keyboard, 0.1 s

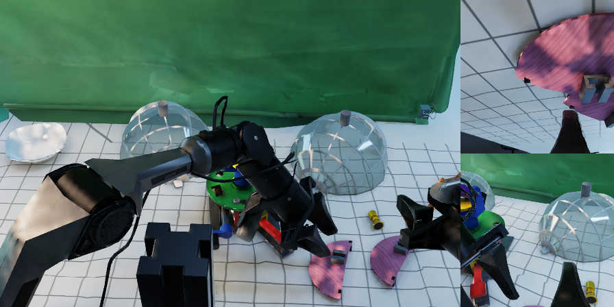R 268 514 507, -28 26 92, 96 0 29, 43. L 152 643 547, 62 76 -18, 31 -3 95, 39. Camera 718, 0 64 77, 100 0 0

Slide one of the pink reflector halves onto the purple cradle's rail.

R> x1 L> d4 f6 s1
